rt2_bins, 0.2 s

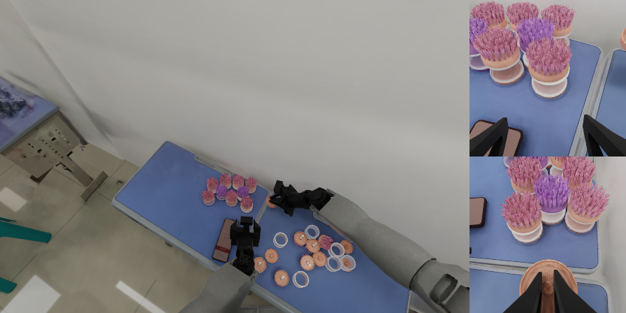R 536 -98 93, 30 68 -67, 92 -40 1, 10. L 459 13 55, 88 -6 -48, -7 -100 0, 66. Base. Camera 161 61 972, 56 -1 -83, -1 -100 0

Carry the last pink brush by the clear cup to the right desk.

0 128 128 129 129 128 127 243 128 128 128 128 128 128 64 128 128 128
